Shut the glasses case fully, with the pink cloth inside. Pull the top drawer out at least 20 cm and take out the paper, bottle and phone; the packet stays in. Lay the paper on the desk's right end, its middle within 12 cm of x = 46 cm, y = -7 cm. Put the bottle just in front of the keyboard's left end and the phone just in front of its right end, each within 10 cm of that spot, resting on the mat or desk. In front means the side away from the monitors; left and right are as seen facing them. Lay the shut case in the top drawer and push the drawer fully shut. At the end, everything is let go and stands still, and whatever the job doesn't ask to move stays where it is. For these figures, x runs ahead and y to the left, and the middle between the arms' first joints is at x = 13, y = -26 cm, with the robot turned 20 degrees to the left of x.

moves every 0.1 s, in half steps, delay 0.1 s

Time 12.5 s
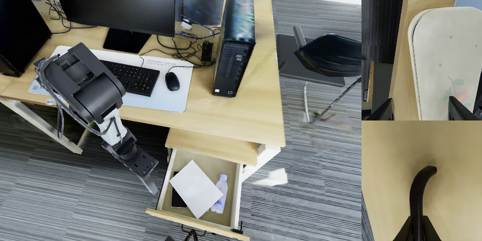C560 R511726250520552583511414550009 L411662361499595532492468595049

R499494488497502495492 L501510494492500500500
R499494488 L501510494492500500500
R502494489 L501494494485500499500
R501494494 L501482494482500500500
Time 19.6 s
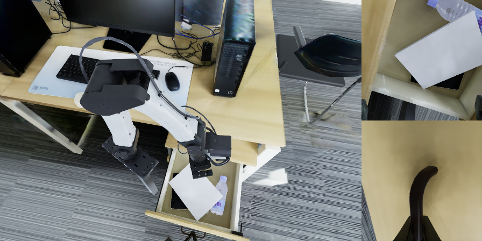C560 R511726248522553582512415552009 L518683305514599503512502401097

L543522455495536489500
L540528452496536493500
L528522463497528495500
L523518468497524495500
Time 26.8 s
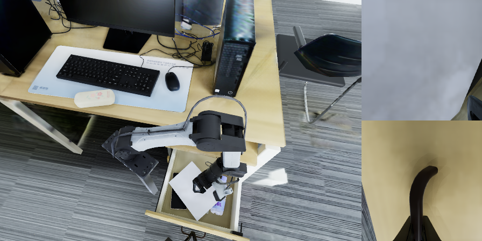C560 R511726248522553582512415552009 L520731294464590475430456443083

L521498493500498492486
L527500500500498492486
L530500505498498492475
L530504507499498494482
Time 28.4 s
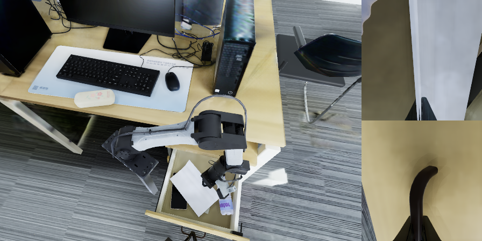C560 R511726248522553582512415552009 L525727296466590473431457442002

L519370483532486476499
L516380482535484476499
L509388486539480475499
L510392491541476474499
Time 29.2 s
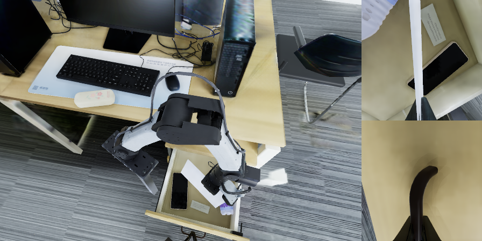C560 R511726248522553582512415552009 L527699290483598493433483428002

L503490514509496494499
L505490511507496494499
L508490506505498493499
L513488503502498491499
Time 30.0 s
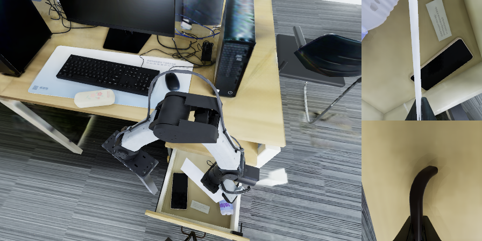C560 R511726248522553582512415552009 L527698292485599497434488426002

L505502497
L503500497
L503500497
hold
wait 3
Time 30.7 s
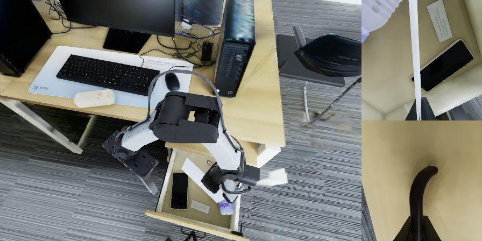C560 R511726248522553582512415552009 L528698292486599497434488426002

hold
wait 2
L500482498511492493499
L503462497523486484499
L506442499534480478499
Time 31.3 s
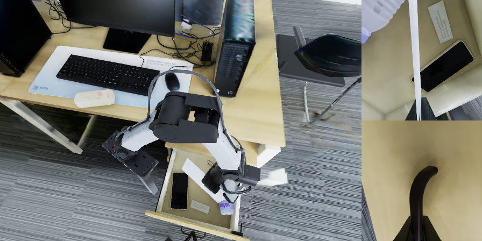C560 R511726248522553582512415552009 L528697292488599500436492424002

L506430501539476475499
L502430510542470476499
L496436519544466478499
L499434521546466477499
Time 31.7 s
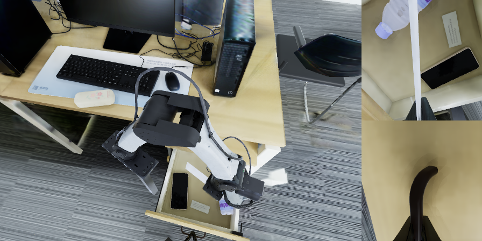C560 R511726248522553582512415552009 L530687289500599515443512419002

L506426517547468473499
L512420516546468469499
L510418518546468469499
L507418523548466469499
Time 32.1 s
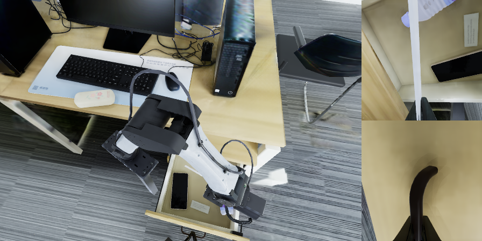C560 R511726248522553582512415552009 L531678287508593535456535417002

L505418523549466470499
L511416528551470470499
L512420536553472473499
L526420551556478477499
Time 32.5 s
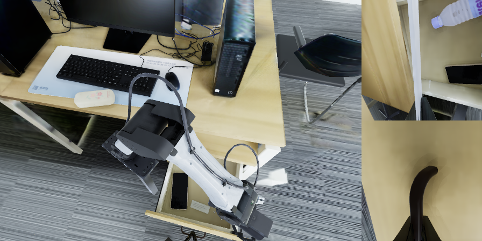C560 R511726248522553582512415552009 L535665286516584552474555420002

L539416561559484480499
L554410576558492485499
L567406585557498487499
L562426603550500493499
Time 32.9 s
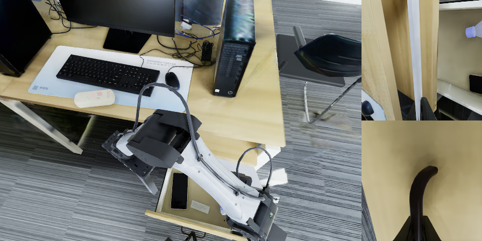C560 R511726248522553582512416552009 L544653291521570569486572432002

L553446607544502496499
L540466595537504502499
L537482590529506502499
L536494588525506501499
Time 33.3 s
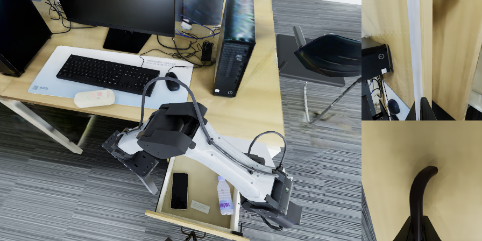C560 R511726248522553582512416552009 L551646306521559578489581442002

L536500594520506499499
L528494569516506498499
L532486569513506495499
L534480570513506493499
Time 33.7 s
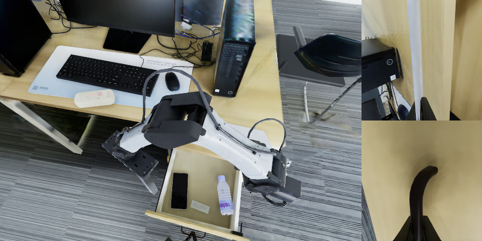C560 R511726248522553582512416552009 L555650318519556581486583446002

L536482584513504493499
L528482569513502493499
L529484573513502493499
L531484573513504493499
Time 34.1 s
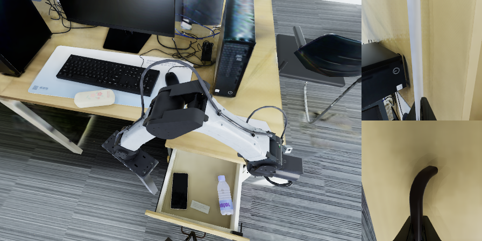C560 R511726248522553582512416552009 L558651329519555581486583447002

L534486585513504493499
L526480568513502493499
L524494560511502493499
L524510550507502494499
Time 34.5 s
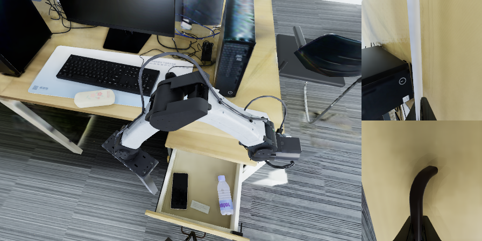C560 R511726248522553582512416552009 L562653340519554582485584448002

L515540529501502496499
L509564510495500497499
L500564502
L498566498
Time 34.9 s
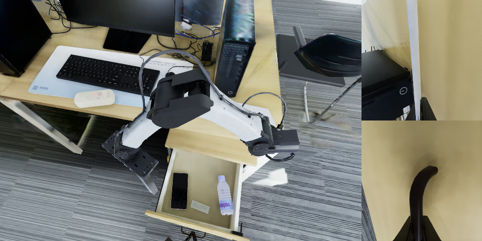C560 R511726248522553582512416552009 L564657342521555581486584447002

L496560501
L498544502500500500531
L498534502502500500531
L497524503502500500521
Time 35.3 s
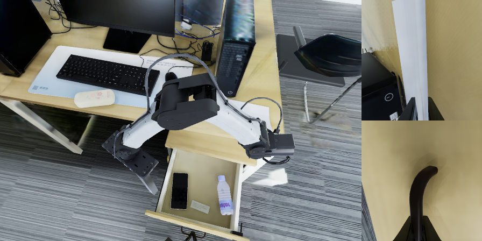C560 R511726248522553582512416552009 L564662341521556580486583446031

L497518503
L495518503
L495518503
L484490465
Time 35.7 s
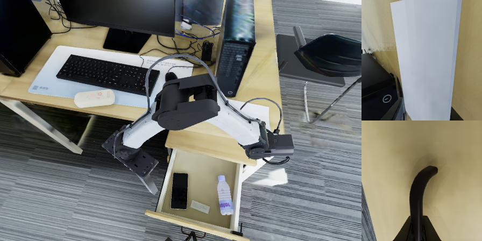C560 R511726248522553582512416552009 L564663341522556580486583446031

L475460426
L471444408500494498500
L476430403496488491500
L479436443497484488500
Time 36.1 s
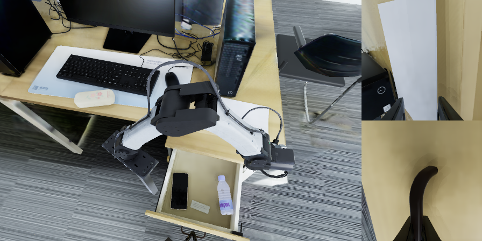C560 R511726248522553582512416552009 L562661327523557579484582445031

L473462471491472486507
L468490487484464485507
L473504480477458479510
L475514471472456478506
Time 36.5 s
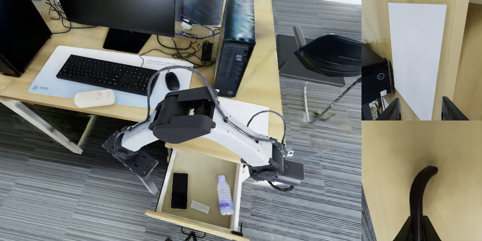C560 R511726248522553582512416552009 L560657323518561578499579439040

L474518469470456478508
L476518465470456476505
L477518460470456476509
L479518460470454476506
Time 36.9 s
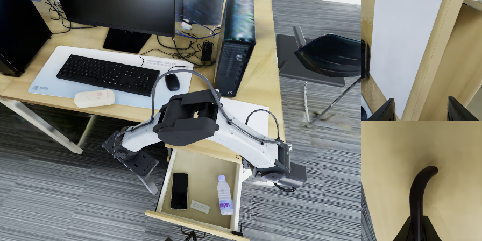C560 R511726248522553582512416552009 L557661319510570571521568430050

L480518459468454477508
L480518459468454477505
L479518460468454477508
L480516457468456477506
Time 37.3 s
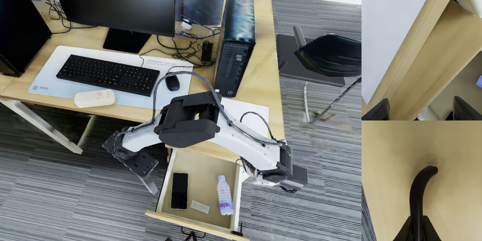C560 R511726248522553582512416552009 L556665313506579561544553428060

L480518457468456477508
L480520457469456474506
L482524457469454472508
L488522458469454470506
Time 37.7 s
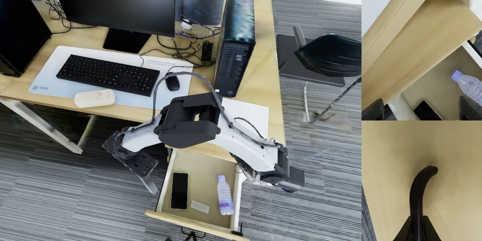C560 R511726248522553582512416552009 L552672308502586551562539432070

L494524456466454467500
L498526457465454465500
L500534457465454465500
L505542458465456465500
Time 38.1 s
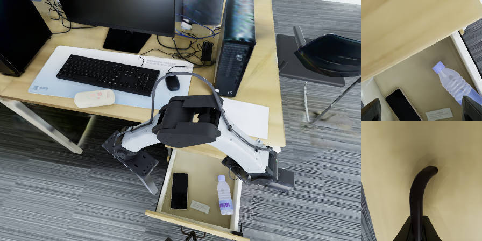C560 R511726248522553582512416552009 L549681303502592539579522443073

L507552457465456465500
L511556459465456463500
L517558457464454461500
L519562457464454461500
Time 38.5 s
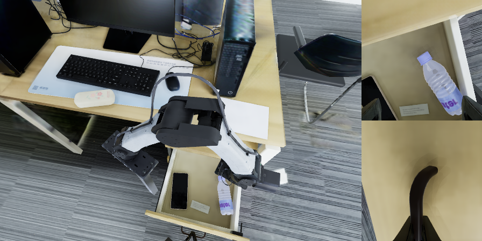C560 R511726248522553582512416552009 L546693299508596527591504459073

L519566457465454463500
L516574455466456467500
L514554464474468475500
L511550467477470479500
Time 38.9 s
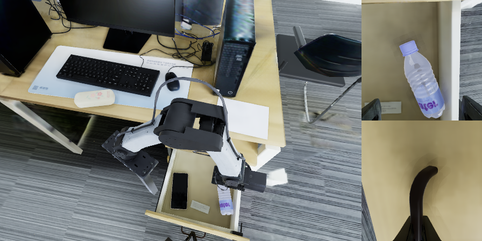C560 R511726248522553582512416552009 L546705294517597516597486479073

L514542470477472479500
L510544473477472479500
L503534479483480488500
L504528481485482489500
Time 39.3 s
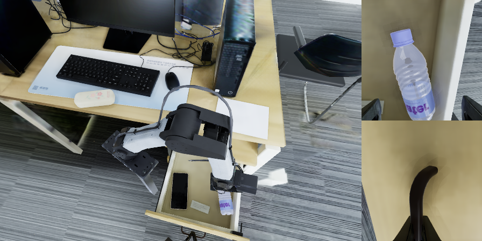C560 R511726248522553582512416552009 L546712292524597510597477492073

L510522479487484489500
L504524483487486489500
L497524486490488492500
L495522489490488494500
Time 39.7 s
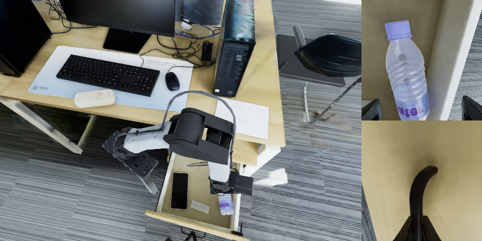C560 R511726248522553582512416552009 L547715290529595507596471500073

L499518488490490494500
L499516486490490494500
L495518487491490496500
L495514489494492499500
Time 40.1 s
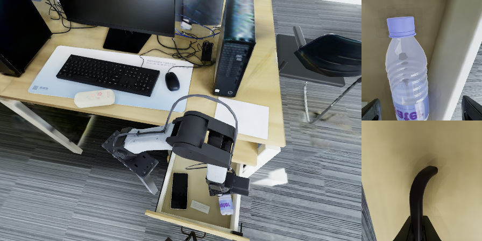C560 R511726248522553582512416552009 L547718289532595505594468505073

L496510493496496501500
L497504495
L497502495
L497502495
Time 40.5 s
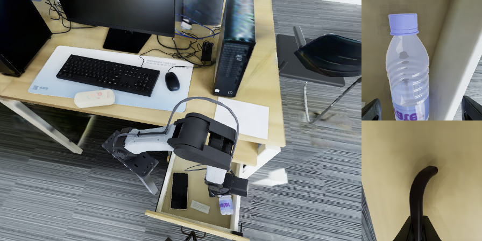C560 R511726248522553582512416552009 L547719289533594505594467507073

L495502495
L495502495
L495502497
L496502499
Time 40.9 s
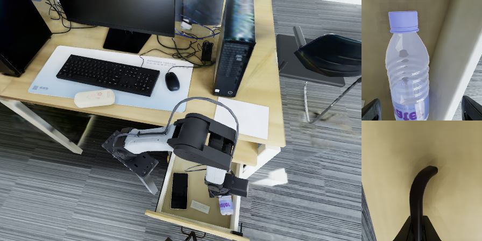C560 R511726248522553582512416552009 L547719288533594504594467507073

hold
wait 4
L498526492
L494552485
L499570486
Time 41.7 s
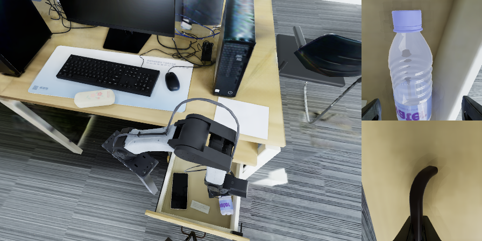C560 R511726248522553582512416552009 L546721288531595504595469507073

L510568491
L528550496498498490500
L536538496497498488500
L520532499499500494500
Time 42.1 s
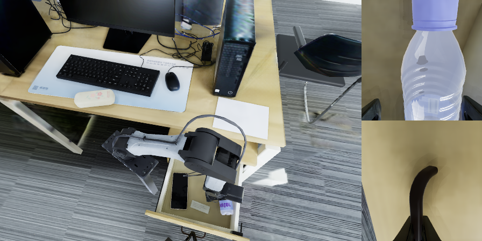C560 R511726248522553582512416552009 L546734285531595504595469507073

L515528501
L515516501
L516508500
L515502501499500494495
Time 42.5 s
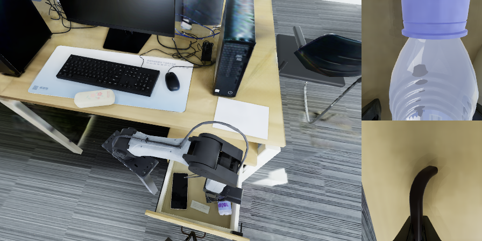C560 R511726248522553582512416552009 L546738285530595504595470507073

L513500501499500494495
L511500502499500496490
L509500502499500496490
L509500504499500496490
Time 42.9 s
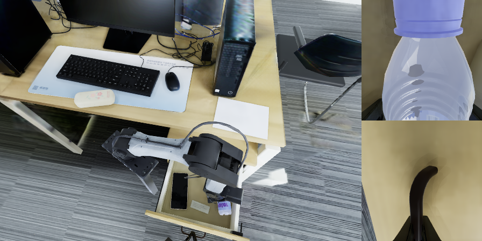C560 R511726248522553582512416552009 L546738285531595504595469507063

L507500503500500498490
L505498503500500498490
L503500503500500500490
L502500502500500500490
